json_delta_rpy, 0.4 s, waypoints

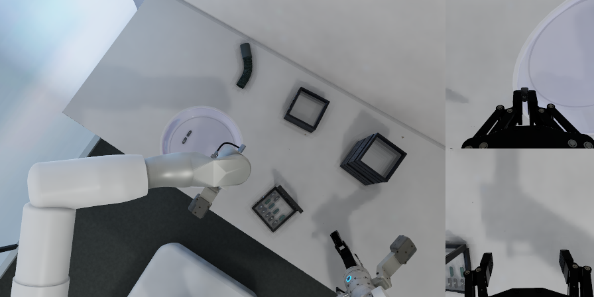R 469 -225 98, 36 12 -93, -30 -92 -24, 72. L 483 123 76, 7 0 -100, 7 100 0, 6. Camera 397 95 1158, 11 7 -99, 53 -85 0

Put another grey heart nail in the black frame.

{"right": {"position": {"x": 0.1, "y": -0.1, "z": 0.0}, "rotation": {"roll": -0.1, "pitch": 0.0, "yaw": 0.0}}, "left": {"position": {"x": -9.5, "y": -132.4, "z": -8.6}, "rotation": {"roll": -0.1, "pitch": -3.0, "yaw": -12.7}, "grip": 0.05}}
